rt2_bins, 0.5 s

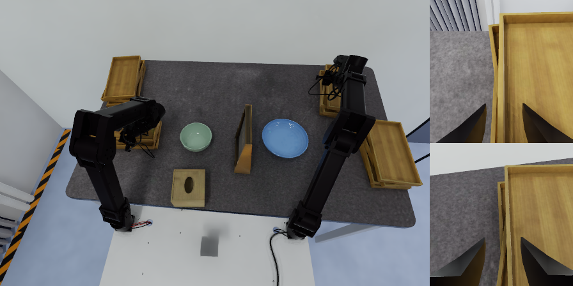R 622 -512 132, 76 -12 -64, -16 -99 -1, 32. L 313 367 84, -1 79 -62, 100 0 -1, 32. Camera -135 -31 834, 50 3 -86, 4 -100 -1

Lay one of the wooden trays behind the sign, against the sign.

0 128 128 128 128 128 128 165 128 130 118 128 128 128 166
